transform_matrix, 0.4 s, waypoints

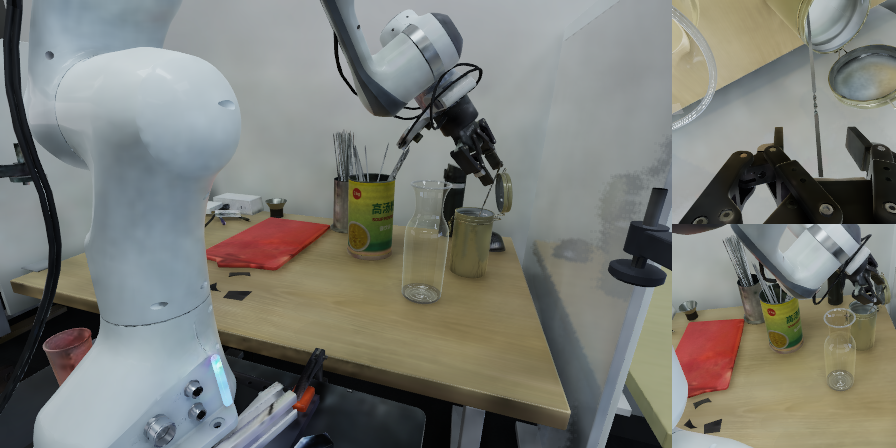R 561 -295 265, 24 -55 -80, 91 -15 38, 60. Camera -218 -335 386, 85 43 -31, 45 -89 0
matrix: 0.326 0.915 0.239 0.561 0.821 -0.149 -0.551 -0.295 -0.469 0.376 -0.800 0.265; gripper: 0.060

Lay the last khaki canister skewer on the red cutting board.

matrix: 0.327 0.910 0.254 0.566 0.833 -0.151 -0.532 -0.297 -0.446 0.385 -0.808 0.265
